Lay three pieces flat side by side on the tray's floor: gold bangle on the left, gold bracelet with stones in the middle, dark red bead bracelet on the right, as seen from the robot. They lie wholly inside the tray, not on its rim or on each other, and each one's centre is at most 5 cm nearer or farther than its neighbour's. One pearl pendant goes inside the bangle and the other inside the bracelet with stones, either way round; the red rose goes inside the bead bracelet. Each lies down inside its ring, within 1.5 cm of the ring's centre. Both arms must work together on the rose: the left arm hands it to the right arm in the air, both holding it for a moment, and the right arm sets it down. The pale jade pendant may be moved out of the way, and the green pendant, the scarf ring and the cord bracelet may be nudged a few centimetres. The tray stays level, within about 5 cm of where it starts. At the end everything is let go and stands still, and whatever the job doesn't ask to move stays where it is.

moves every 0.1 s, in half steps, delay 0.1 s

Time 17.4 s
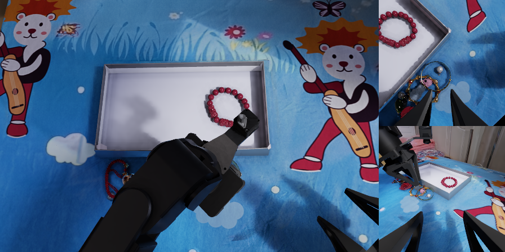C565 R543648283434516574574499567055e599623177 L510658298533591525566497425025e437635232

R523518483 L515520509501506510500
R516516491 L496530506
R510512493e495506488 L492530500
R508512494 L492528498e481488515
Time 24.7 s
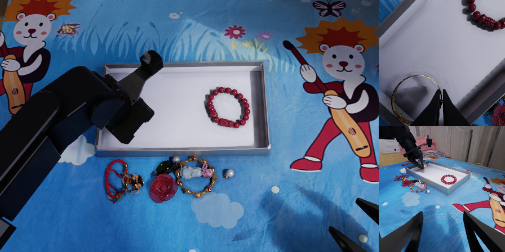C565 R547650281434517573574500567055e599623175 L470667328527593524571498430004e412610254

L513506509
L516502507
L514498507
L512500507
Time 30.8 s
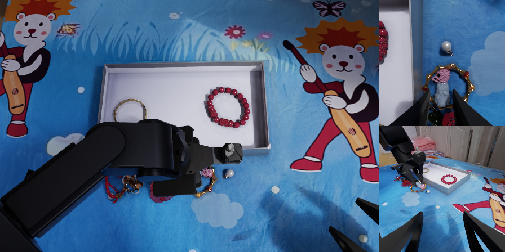C565 R547650281434517573574500567055e599623175 L493671305526595516504515401031e418609256

L504512500
L500506500
hold
hold
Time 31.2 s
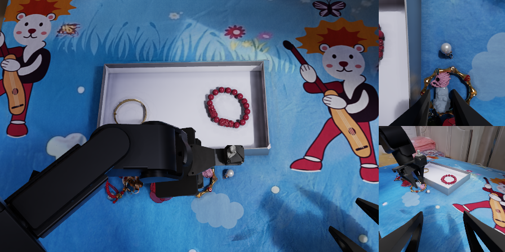C565 R547650281434517573574500567055e599623175 L494672305526595516504515401031e419609256

hold
L500502500500500502479
L500502500500500502479
L500500502500500500490
L500500500500500500490
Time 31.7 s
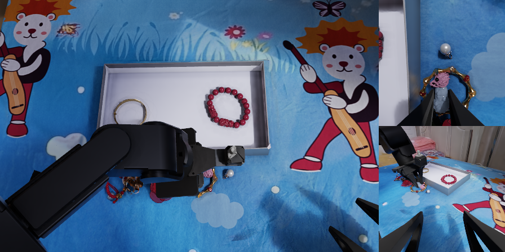C565 R547650281434517573574500567055e599623175 L494672305526595516504515401020e419609256

L498500502500500500490
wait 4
L498476502
L498452500
L507444476496492498490
L515442453492484494490
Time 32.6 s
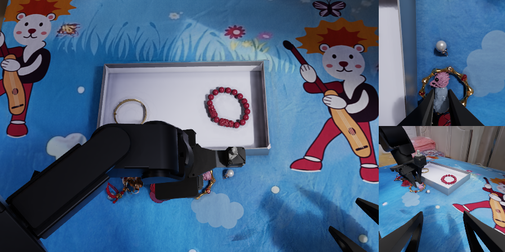C565 R547650281434517573574500567055e599623175 L494668302522597513507512401020e419610255

L511462455495490490490
L509488443494490492490
L501492444490482495490
L509490441489486491490
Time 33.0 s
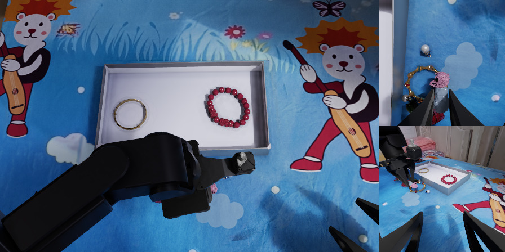C565 R547650281434517573574500567055e599623175 L496666292522597509520505402020e416615251

L506490458494492492490e479506491
L501498480498496494490e482490503
L490510495
L494506502502498500490
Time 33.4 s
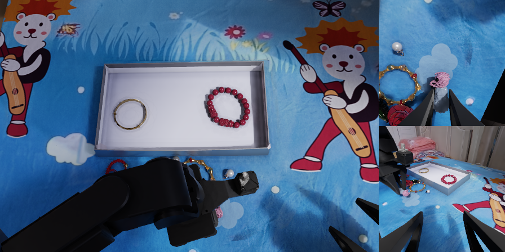C565 R547650281434517573574500567055e599623175 L498668285525597505524499403020e415618248

L494508500
L496510498
L496510494500498498490e490488507
L494514496e491484511
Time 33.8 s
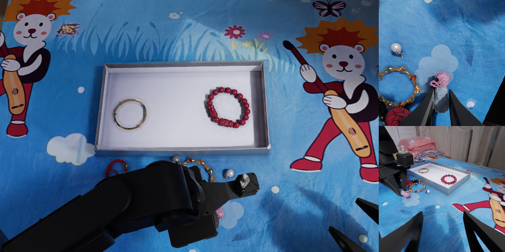C565 R547650281434517573574500567055e599623175 L499670284527596506526499403020e415618248

L486510503
L487500519
L487498519
L487496515
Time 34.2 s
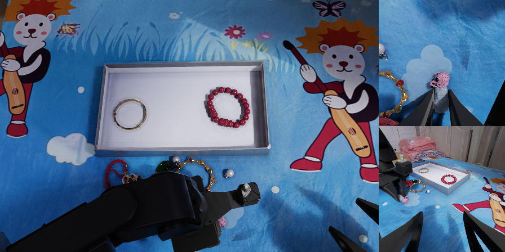C565 R547650281434517573574500567055e599623175 L499673282527596505524498403020e415618248

L487496513
L487496513502498502515
L487496513502498502515
L489496513502498502512
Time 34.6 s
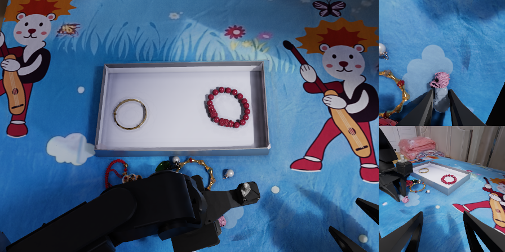C565 R547650281434517573574500567055e599623175 L499673282526596505524498403032e414618248

L489494513
L489494513
L491494513
L492496508
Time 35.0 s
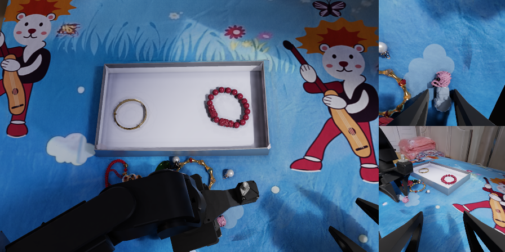C565 R547650281434517573574500567055e599623175 L498673284526596506525499403034e414617249

L498498504
hold
hold
hold
L500476504
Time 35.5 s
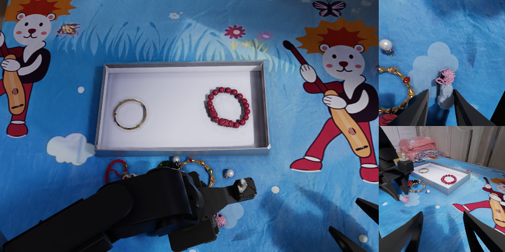C565 R547650281434517573574500567055e599623175 L498672284526596506525499403034e414617249

L498454504500498498500
L505438524503486490500
L512432537507478484500
L512454537507478484492e490486509
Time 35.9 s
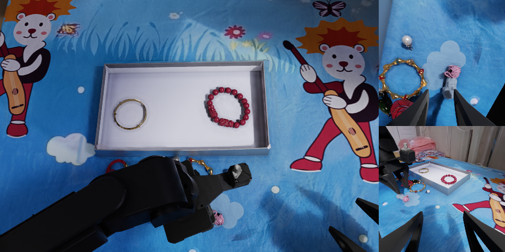C565 R547650281434517573574500567055e599623175 L496665289526596510536500407034e412615250

L510476531505482486492e494490506
L501492524504486492500
L505508510500492494500
L506516500500496496500
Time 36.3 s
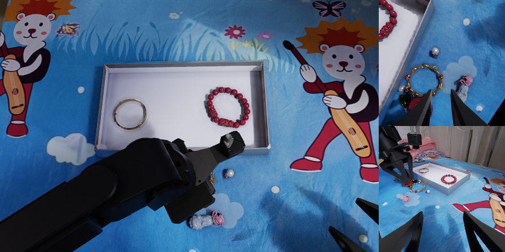C565 R547650281434517573574500567055e599623175 L497661295532593517545501411026e412614251

L504522498
L508524492
L505528490496498496500
L507528490
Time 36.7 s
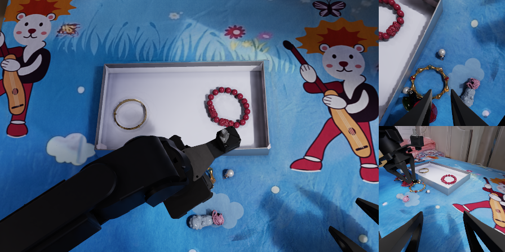C565 R547650281434517573574500567055e599623175 L496663297533593519547501412026e411614251

L507526488
L505518490
L509512485
L511510485
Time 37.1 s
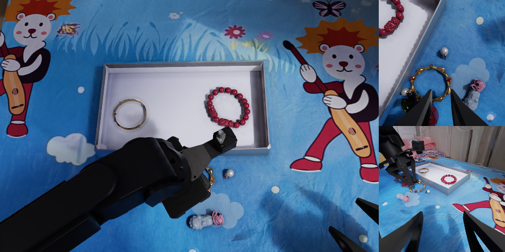C565 R547650281434517573574500567055e599623175 L495665298532593519548501412026e411615250

L511510485
L511510485
L511510485
L511506487
L510502493
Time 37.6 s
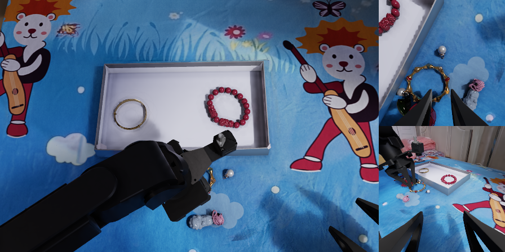C565 R547650281434517573574500567055e599623175 L496667296532593517548500412026e412615250

L508498498
hold
hold
hold
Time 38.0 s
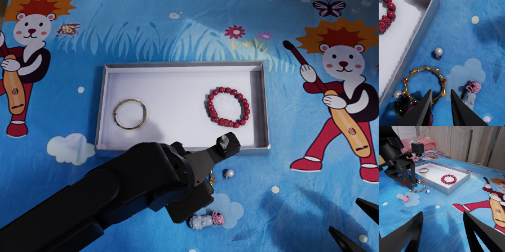C565 R547650281434517573574500567055e599623175 L497666296533593517548499412026e412616249

L502510498
L504520498
L504522496
L500520496
L500518498
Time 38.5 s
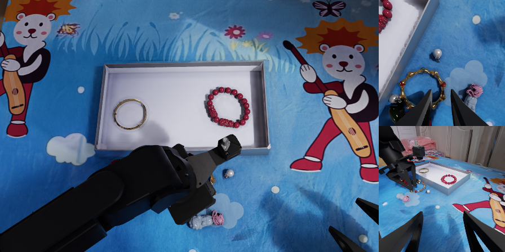C565 R547650281434517573574500567055e599623175 L498669296534592518548499412026e413617249

L498518498
L498520496
L500520496
L500518496
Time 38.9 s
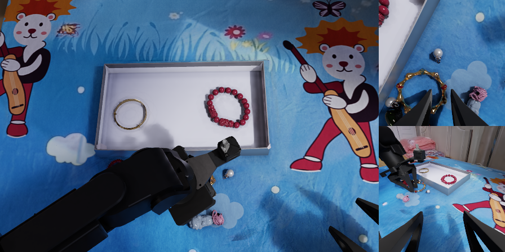C565 R547650281434517573574500567055e599623175 L498671296534592518548499412026e414617249

L500512496
L498506498
L498504498
L500504498
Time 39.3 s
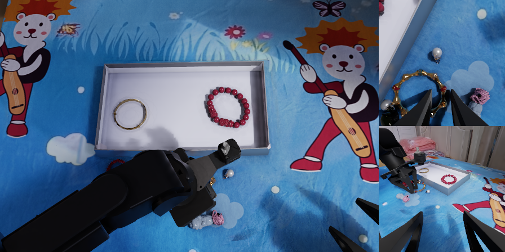C565 R547650281434517573574500567055e599623175 L498673296534593517548499412026e414618249

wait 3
L498502498500498502480
L498502498500498502480
L502502496500502500493
L502500496
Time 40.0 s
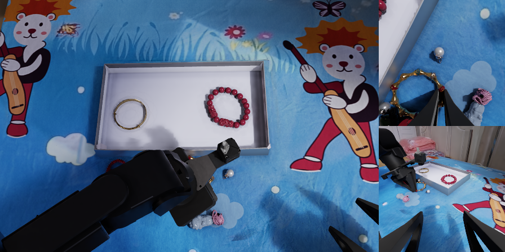C565 R547650281434517573574500567055e599623175 L497673296533593518548500412008e414618249

L500502496
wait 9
L504482498
L510462497
L510436501
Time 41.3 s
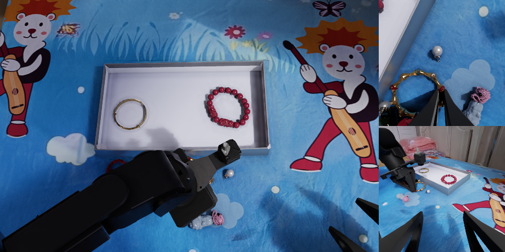C565 R547650281434517573574500567055e599623175 L497672295531594516549499413008e414617249

L511414509504500496500
L503406546508494494500
L491408579508488494500
L480438595506484496500
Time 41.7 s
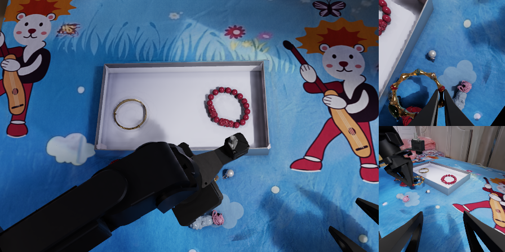C565 R547650281434517573574500567055e599623175 L499660297532593516549499413008e415614251

L476468600504482498500
L475488592500480500500
L486486563502486500500
L486480567504486498500
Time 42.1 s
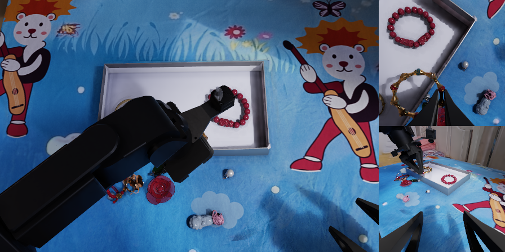C565 R547650281434517573574500567055e599623175 L495659311529594520557500418008e417608256

L485480579504486496500
L477478593502482498500
L480476569502484500500
L485504551500488500500
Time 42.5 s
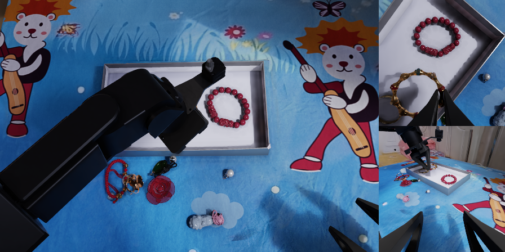C565 R547650281434517573574500567055e599623175 L492658323528593523563500423008e422604258

L492526541502492498500
L486530539500490500500
L486520529502494500500
L487514523
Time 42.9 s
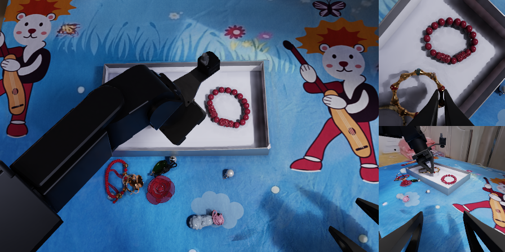C565 R547650281434517573574500567055e599623175 L492666327529593523566498425008e426603259

L493508518
L499508514
L499504512
L497500512
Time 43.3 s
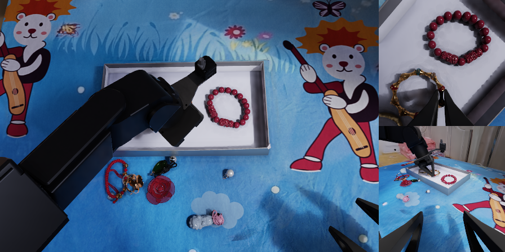C565 R547650281434517573574500567055e599623175 L491670328529593524566499425008e428603260

L495502512
L497504510
L497504510
L499500510
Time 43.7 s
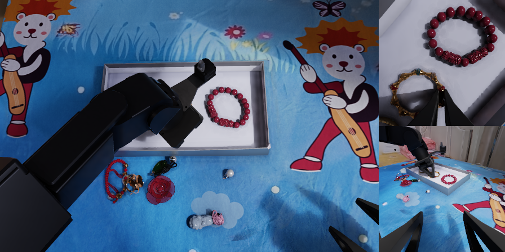C565 R547650281434517573574500567055e599623175 L491672328529593524566499425008e429603260

L499496510
L496496508
L496496508500498502514
L496496508500498502514
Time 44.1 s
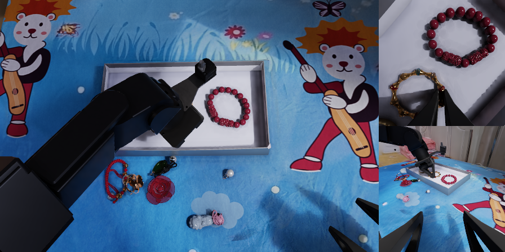C565 R547650281434517573574500567055e599623175 L492672328529593524566499424011e430603260

L496496508500496502510
L488498509
L490496509
L490498509
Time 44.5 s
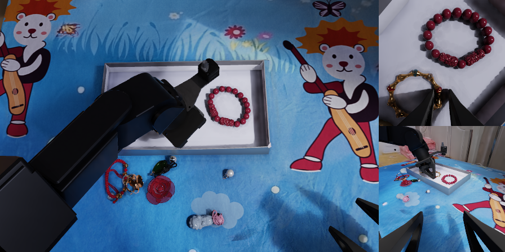C565 R547650281434517573574500567055e599623175 L492672328529593524566499425020e431603260

L490498507
L490500505
L492498504
L498498502
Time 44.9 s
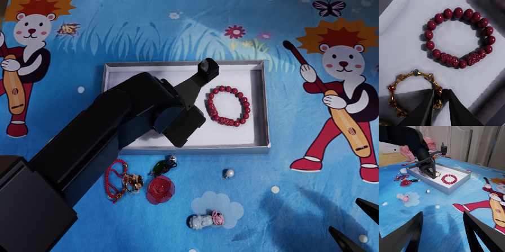C565 R547650281434517573574500567055e599623175 L492672328529593524566499425020e430603260

hold
L498476502
L498452502
L510422495
L525400488506500492500
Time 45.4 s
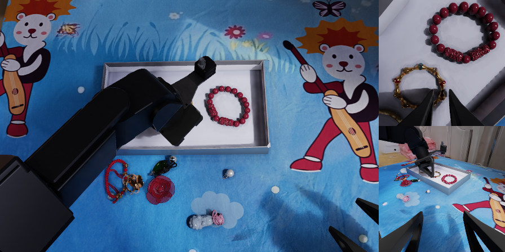C565 R547650281434517573574500567055e599623175 L489668328523595522569500428021e428603260

L550420467507498490500
L567450444506496492500
L564480430502500494500
L564496424500500494505
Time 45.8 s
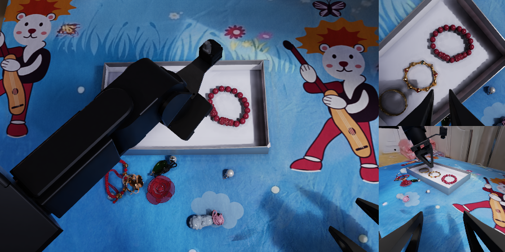C565 R547650281434517573574500567055e599623175 L495658322523594527575501433021e425606258

L562490428502494494505
L570486430502498492500
L574500430502502492500
L561512440502502496500
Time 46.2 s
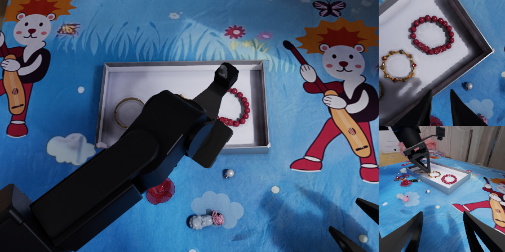C565 R547650281434517573574500567055e599623175 L502657313521593530581501441025e427612254

L549518445498502496500
L541514453498502496500
L534502466
L527506476500506496500
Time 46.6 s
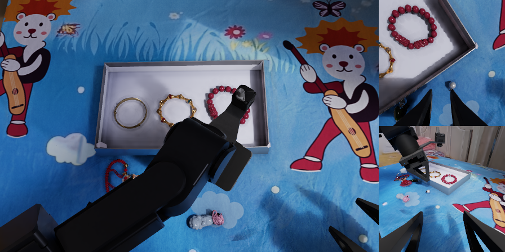C565 R547650281434517573574500567055e599623175 L506662307520593530582501443025e430616252

L521510483502504496500
L517516483e504500500
L519518479498506496500e504498502
L511514487
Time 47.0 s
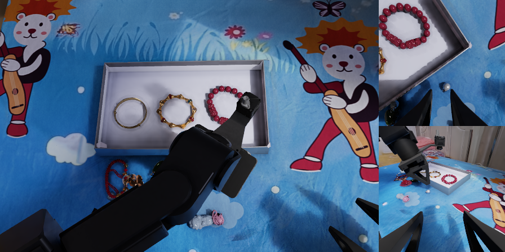C565 R547650281434517573574500567055e599623175 L509664304522593530581500441025e431617251

L508512496
L508514494
L508508492
L509502487
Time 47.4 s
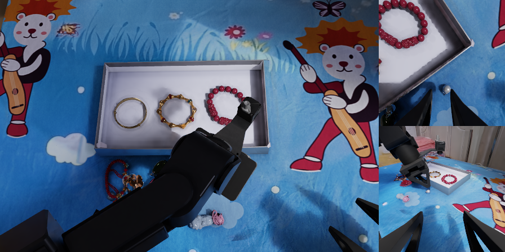C565 R547650281434517573574500567055e599623175 L508666306521593531581501442025e431617251

L511502487
L511502487
L511502487
L511502487
L509500489
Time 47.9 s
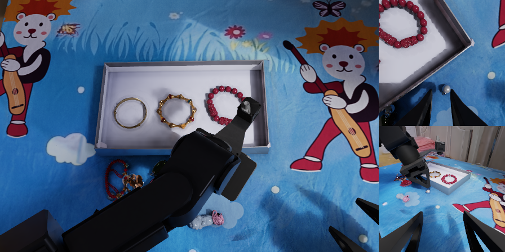C565 R547650281434517573574500567055e599623175 L508666306521593531581500442025e431617251

L510500491
L508500494
L506498496
L506498496
L506498498
L506498498
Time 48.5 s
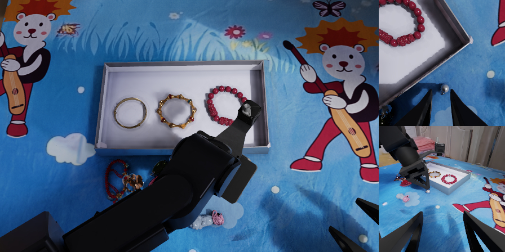C565 R547650281434517573574500567055e599623175 L508667305522593530581500441025e431617251

hold
hold
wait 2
L498510500
L498518500
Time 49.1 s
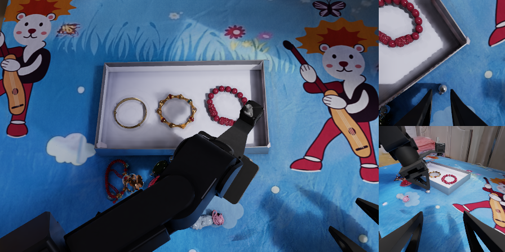C565 R547650281434517573574500567055e599623175 L509667305523592530581500441025e431617251

L496524498
L496524500
L494518502
L492518502
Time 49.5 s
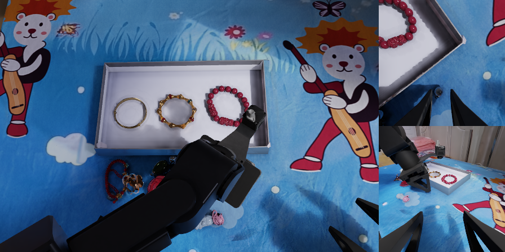C565 R547650281434517573574500567055e599623175 L510669304524592530580499440025e432618250

L492520504
L492526502
L492522502
L492516502
